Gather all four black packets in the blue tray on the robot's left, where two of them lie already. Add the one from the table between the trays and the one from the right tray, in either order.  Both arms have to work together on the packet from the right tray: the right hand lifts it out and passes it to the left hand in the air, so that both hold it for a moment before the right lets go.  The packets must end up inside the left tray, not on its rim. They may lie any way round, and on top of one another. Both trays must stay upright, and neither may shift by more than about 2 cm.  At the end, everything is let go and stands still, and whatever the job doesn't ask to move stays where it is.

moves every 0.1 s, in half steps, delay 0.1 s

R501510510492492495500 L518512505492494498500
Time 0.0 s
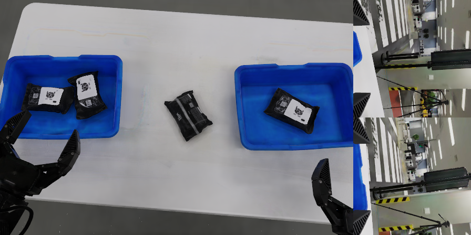C569 R586660292502496600599511499103e561629157 L441655310536505593593503464103e438634170

R501520520485484489500 L535522508484488499500
R504524530479476481500e615486505 L561530510478484497500e501488484
R504532538473472478500e639478514 L571536514472480498500e495490488
R499536542468464476500 L593544512466480496500
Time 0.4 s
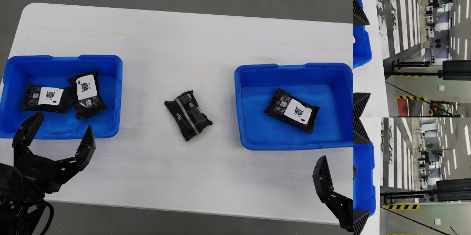C569 R587665297490510599599503510103e574628158 L447662312525518595597499474103e440633169

R501538546466464476500 L597542516466476496500
R507534550468462474500 L597536520468474494500e521534547
R505534550468462472500 L598536522468476494500e512546569
R509538550466464472500 L602538522468478496500
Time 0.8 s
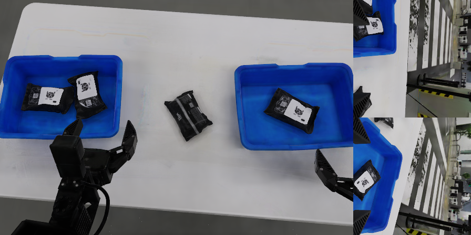C569 R587675305468538587592492537103e599624169 L464674315507543590600493496103e445637175

R505542550466464474500 L602538524468478496500
R507542552466464474500 L602544524466476494500e516548631
R509544552466464474500 L598544526466476496500e511538646
R509544554468464474500 L596550526464476500500
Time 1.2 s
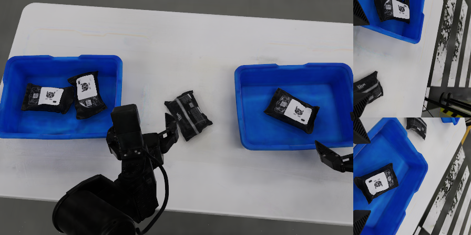C569 R588685314457564563577489563103e616620192 L483683318493565575598491518103e449646197

R509546554466464474500 L600552528466478498500
R509544554468466474500 L596550524468478498500e521494651
R509538556472470476500 L586548523470480500500e519478649
R503534546477476481500 L565536522478486501500
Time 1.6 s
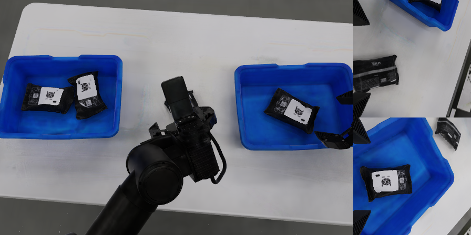C569 R590695322459585534556495582103e619617219 L503694321483583554593495537103e454648226

R502526540481480485500 L549528519484490503500
R503514522490490493500 L529516508490494503500
R501502512 L506502506
hold
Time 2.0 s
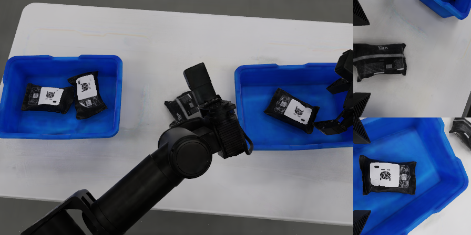C569 R590700328463591520547500588103e614618234 L511699324480587544590499543103e457644242

hold
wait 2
R490518503500502500494 L496520508500496500500
R484538505500506500494 L495538518500494500500
R476558505500508500494 L492558527500494500500
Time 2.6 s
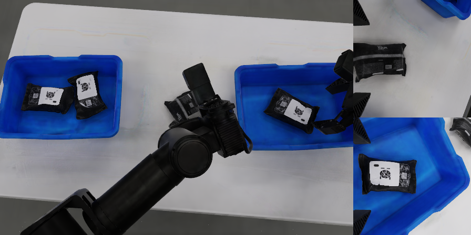C569 R589702329463591520548500588101e612619235 L510702325479587544589499545103e458643243

R476570505500510500500 L490568531500492500500
R478562503 L487562525498494502500
R486550503 L487548521
R494534504 L491532517
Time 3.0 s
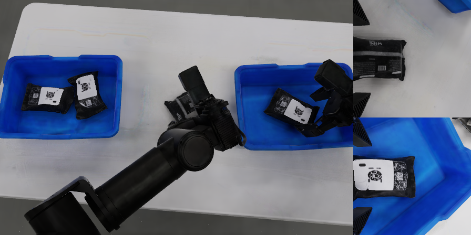C569 R585714330464591522552500586097e606623237 L509714330477588542587499549103e459640249

R496524504 L493526510
R498516504 L496514506
R498510502 L498510504
R500504502 L500504504
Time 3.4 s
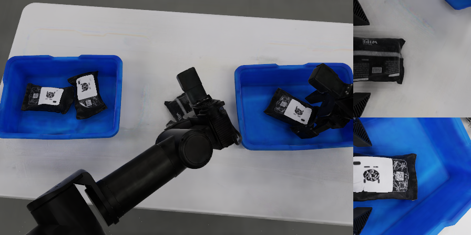C569 R584718331464591522552500585097e603625239 L508719332477588542587500549103e459639252

hold
hold
hold
hold
R500500502500500500460 L500500500502500500460
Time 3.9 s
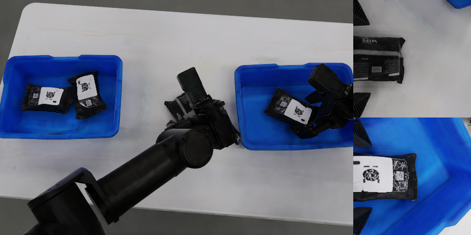C569 R584719331464591522552500585097e603625240 L508719332477588542587500549103e459639252

R500500500500500500460 L500500500502500500460
R500500500500500500460 L500500500500500500460
R500500500500500500477 L500500500500500500470
R500502498500500500485 L500502498500500500481
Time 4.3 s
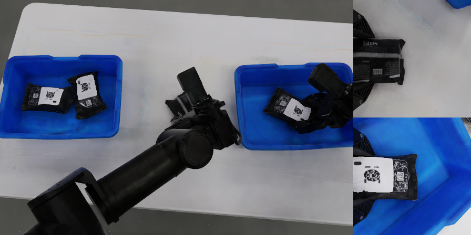C569 R584719331464591522552500585066e603625240 L508719333477587543587499549069e459639252

R500502498500500500485 L500502498500500500482
R500502498500500500485 L500502498500500500482
L500502498500500500482
R502490496500498500490 L502486494
R506480496500496500490 L505472490500502500490
R512460495502492500490 L511442485500504500490
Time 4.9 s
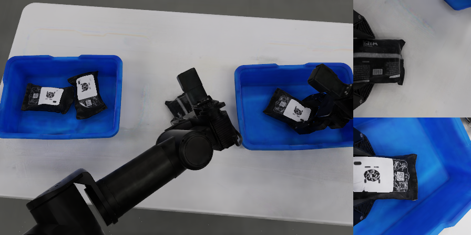C569 R584718330464591522551500586066e604625239 L508718331477587543587500549069e458639252

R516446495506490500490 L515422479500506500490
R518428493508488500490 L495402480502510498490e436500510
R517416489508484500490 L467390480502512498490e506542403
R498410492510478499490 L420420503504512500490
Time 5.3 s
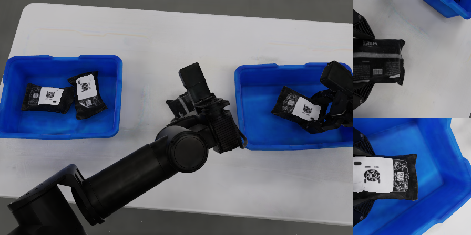C569 R587707328462590521544497590067e610621235 L508702327479587544590500543069e450641250

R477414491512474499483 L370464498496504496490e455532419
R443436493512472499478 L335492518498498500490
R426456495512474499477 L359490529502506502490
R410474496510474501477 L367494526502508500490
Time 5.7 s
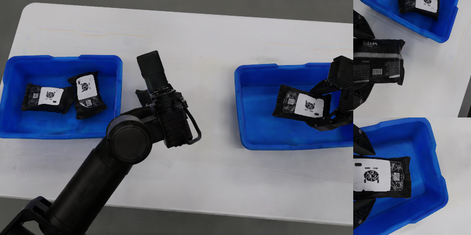C569 R580692327459589522528490595070e616616231 L485695328483588545593500537069e440645238

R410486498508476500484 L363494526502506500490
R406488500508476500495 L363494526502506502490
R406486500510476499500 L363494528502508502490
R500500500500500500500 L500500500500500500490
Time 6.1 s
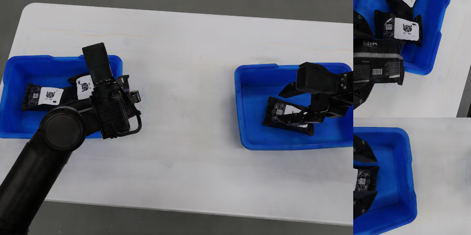C569 R562690326457588520511484598050e614618232 L459695333486588546595499530069e422641237

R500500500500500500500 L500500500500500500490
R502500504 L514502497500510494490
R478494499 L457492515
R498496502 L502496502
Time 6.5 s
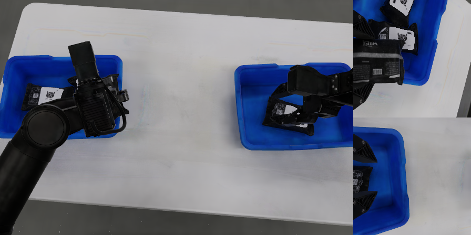C569 R560690326456588519509483598050e613619233 L455695333487588546596499529069e418640236

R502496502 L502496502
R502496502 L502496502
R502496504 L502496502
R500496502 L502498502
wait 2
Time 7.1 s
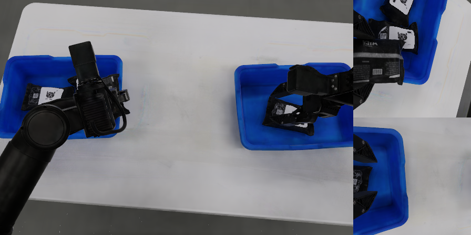C569 R560690326456588519509483598050e613619233 L455695333487588546596499529069e418640236

hold
hold
R516506503498502500540 L474498506
R530512504494502500540 L446498509500502500490
R550518505490504499538 L405498514500504502490
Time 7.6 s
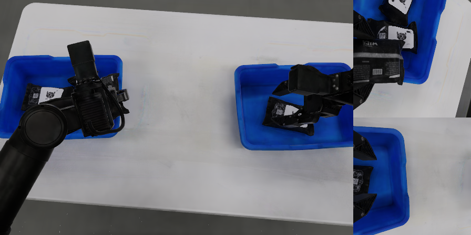C569 R562690326456588519509484598068e613619233 L453695334488588547596498528069e415638236

R559522508490506499519 L389498515498506502490
R567526510488508499508 L371498518498504504490
R571528508486508501500 L365498520500504504490
R567526508488506501500 L377514518500504502490
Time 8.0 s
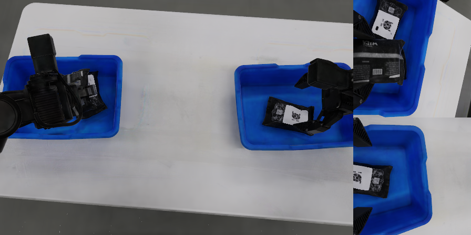C569 R574695327458590513513492599097e612618236 L432694338490588547597499523069e404631236

R563526508488506499500 L393532513500504502490
R549522507490504499500 L428548504
R539518508494504500500 L454552501
R520510503 L480546497
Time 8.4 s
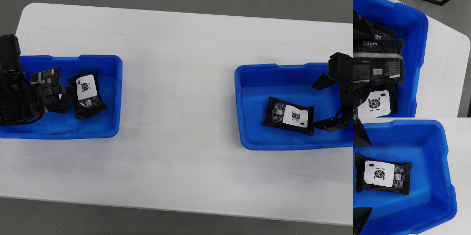C569 R586699329459591508516499599097e610617241 L413701341491587548598499520069e397625236

R506504500 L488534499498500502490
R496502500 L496522498
R496502500 L500516500
R496502500 L498508500
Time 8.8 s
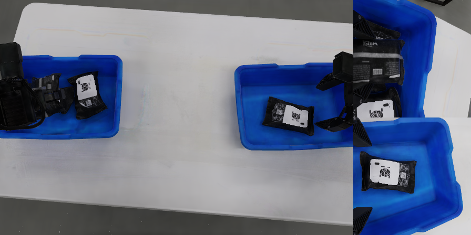C569 R588700329459591508517499599097e610617242 L412707341490588547598500520069e397626236

hold
hold
hold
R492518498494506496500
R486534497490512493500
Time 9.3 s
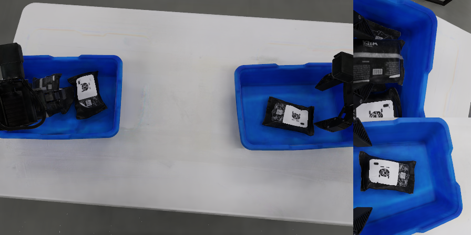C569 R588701329459591507518500598097e609617243 L412708341490588547598500520069e398626236

R476554495489514491500
R476564495489514491500
R478558495492508495500
R486548499496504498500
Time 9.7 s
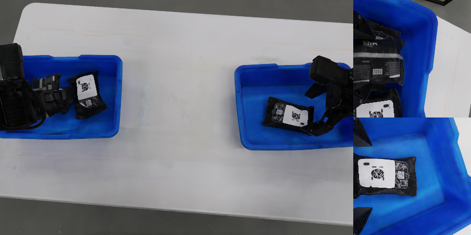C569 R583711328465593504527506596097e603620246 L412708340490588547598500520069e398626236

R496532500
R496526498
R498516500
R498510500
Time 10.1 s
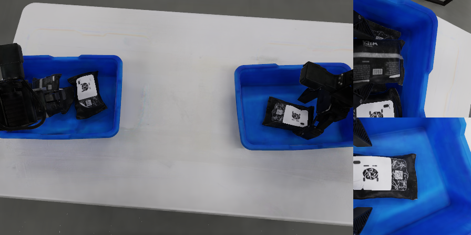C569 R582718328465594503528507596097e599622248 L411708340490588547598500520069e398626236

R502504502
hold
hold
hold
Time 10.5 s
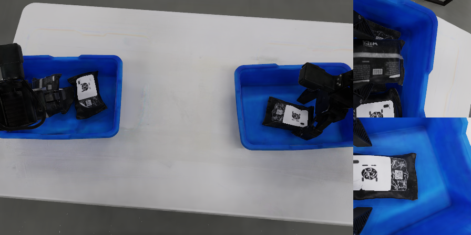C569 R582718328465594503528507596097e598622249 L411708340490588547598500520069e398626236

hold
R500500500500500500460 L500500500500500500527
R500500500500500500460 L500500500500500500527
R500500500500500500460 L500500500500500500522
R500500500500500500477 L500500500500500500509
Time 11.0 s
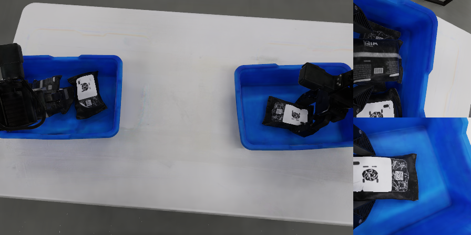C569 R582718328465594503528507596069e598622249 L411708340490588547598500520089e398626236

R500502498500500500485
R500502498500500500485
R500502498500500500485
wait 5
R504486498502498500490 L502484498502506500500
R508470498 L502470494504510500500
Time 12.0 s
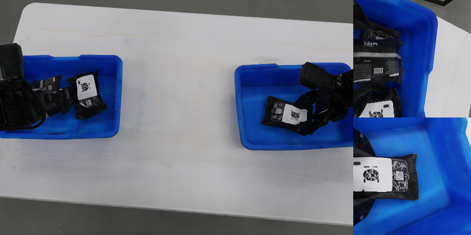C569 R582718328465594503528507596066e599622248 L412707340490587547598500519094e397625236

R518440501504492500490 L503444490506518502500
R520418505506488500490 L507430482506526504500
R502394504512482501490 L525414476512536507509
R478378501516476501490 L542408469514544507509
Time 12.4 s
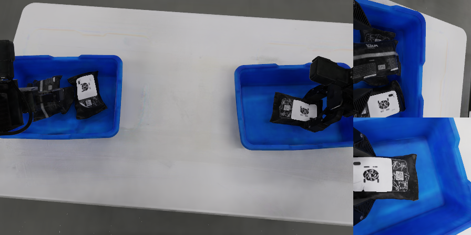C569 R584706328465594504521504598066e606619244 L413695338497585553600501505095e390618232

R428408498516472501490 L572430466514550507507
R388444499516472501490 L588448469516550507500
R363474492514470503490 L612474463512548505500
R361482492514472503490 L618484465512548507500e500500494
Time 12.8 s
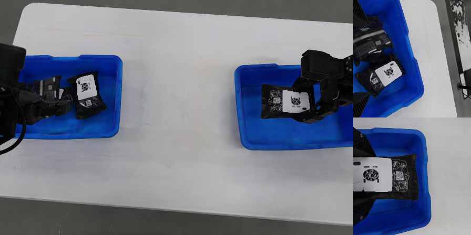C569 R569690328464593508503493600066e610618240 L427682332512579561596507471103e381607226

R363484492514474501490 L624486464514548505500e504510500
R361484492514474501490 L626484464514548505500
R361484492514474501490 L624486464514548505500
R361482494514474501490 L624484466514548505500
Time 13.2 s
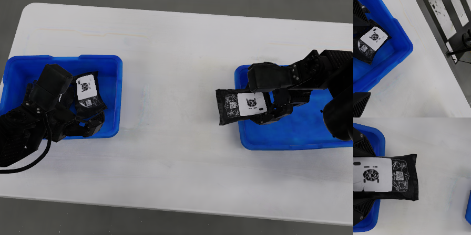C569 R542688326462592510485483597066e603623243 L451679326529573562580517442103e382608227

R369482494512476501490 L624484464512548505500
R379482495512478501490 L626482466514548505500
R404486498510482501490 L618482469514544503500
R422488497508484502490 L610484467512542503500
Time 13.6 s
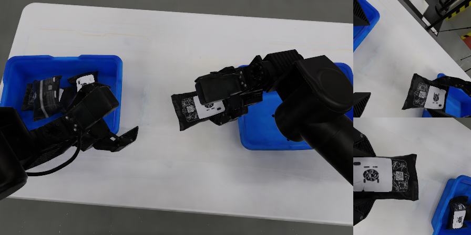C569 R516685325460591511470475592066e593626249 L475676319546569556555528421103e385612232

R462494500504492500490 L589486477510534503500
R490498501 L573490482508528504500
R504498504 L539494490504514502500
R502498504 L514496495
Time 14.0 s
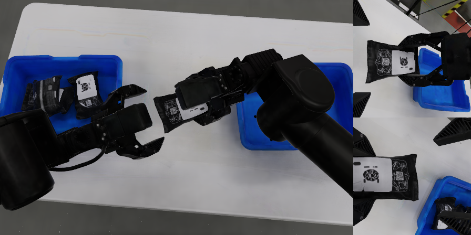C569 R509684325459590512465472589066e589627251 L491673315556567549535534413103e389615237

R502498504
hold
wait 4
L513516513
L526530526
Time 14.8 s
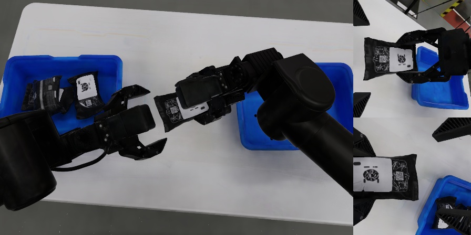C569 R509684325459590512465472589066e589626251 L493674315557566549535535413103e390616238

L532538526
L530536524
L523530519
L517522515
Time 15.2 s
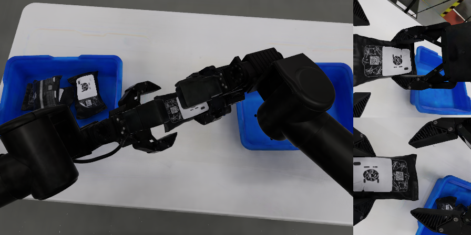C569 R509684325459590512465472589066e589626251 L498680320557566549535535413103e396622241

L508512507500500500460
L504506502500500500460
L502502500500500500460
L500502500500500500470
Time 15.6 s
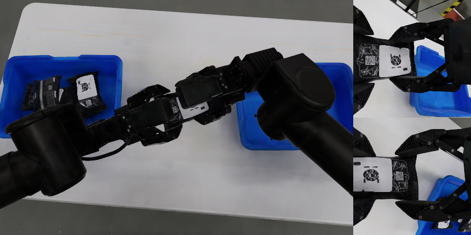C569 R509684325459590512465472590066e589626251 L500682321557566549535534413075e398623243

R498500496 L498500502500500500481
R498500496 L498500502500500500482
R498500496 L498500502500500500482
R496500496
R498500496
R498500496
R498498498
hold
R496500498
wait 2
R498500498500500500538
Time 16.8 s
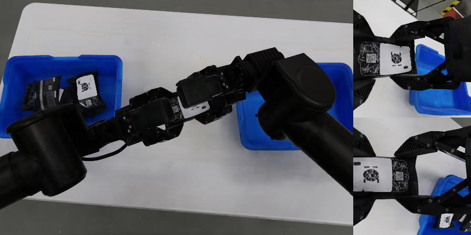C569 R510684325459591512465472590066e589626251 L501682321557566548534534412069e398623243

R498500498500500500538
R500500500500500500531
R506502504500502500514
R506502504 L504500498
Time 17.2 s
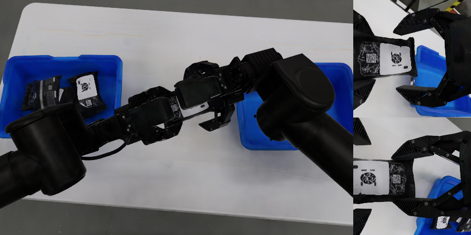C569 R508684324458590511465472589102e589627251 L500682322557566549535534413069e398623243

R506502504 L504500498
R506502504
R504502504
R512480499
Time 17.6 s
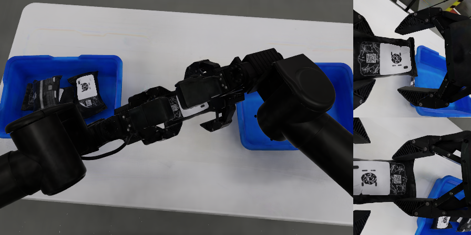C569 R509684325459590512465472590104e589626251 L500682322557566549535534413069e398623243

R520460497
R532436492 L474502506496502498490
R539424490 L449506513494504498490
R561428486 L408514532492504500490
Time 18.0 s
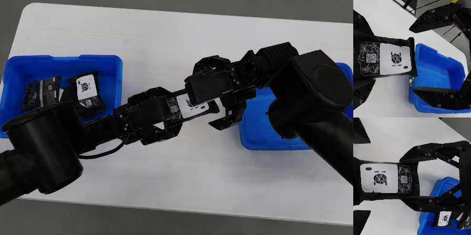C569 R514676323459591511465473590104e594625249 L498682322559567546533532411069e396621242

R579440479 L396516532490506497490
R589462475 L372518544488504499490
R584474473 L366520542486506499490
R569484478 L363518546488504499490
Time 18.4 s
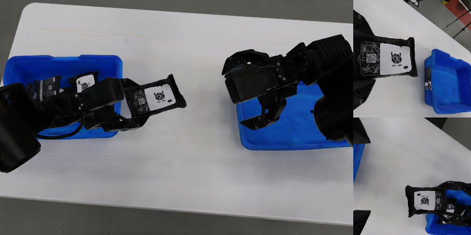C569 R530665319459590512466473590104e605620244 L478685327563568536528524407069e389614241

R555488483 L363518548488504497490e498496502
R527492488 L365520546488504497490e513510513
R508496496 L367524546488504497490
R494498498 L388542539490504497490
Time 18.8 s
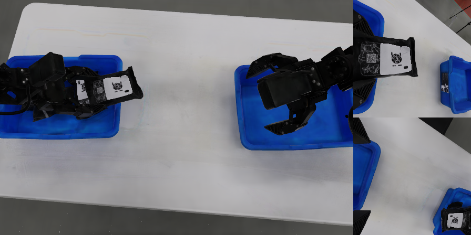C569 R540663317459590512466473590104e612617238 L452689335567570526522514404069e390613243

R496500498 L408554536492500498490
R496500498 L441562520492500498490
R496498498 L461556514
L480544507496500500490
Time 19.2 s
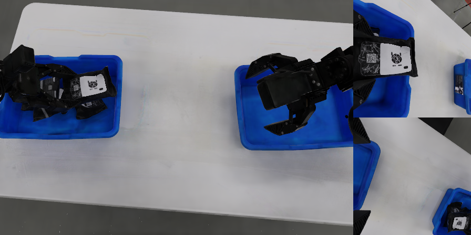C569 R540663316459590512466473590104e612617238 L436699341569570520520509402069e400618253

L486534505
L492520506
L492514502
L494506500
